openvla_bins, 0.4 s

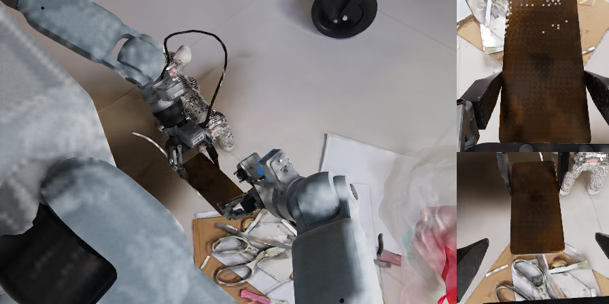R 16 80 999, -45 1 90, 74 -56 37, 101. L -53 54 1086, 43 83 37, -74 55 -38, 74. Camera 1108, 0 -56 -83

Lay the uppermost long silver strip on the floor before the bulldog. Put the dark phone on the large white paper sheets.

111 129 159 128 128 128 254 128 128 128 128 128 128 83
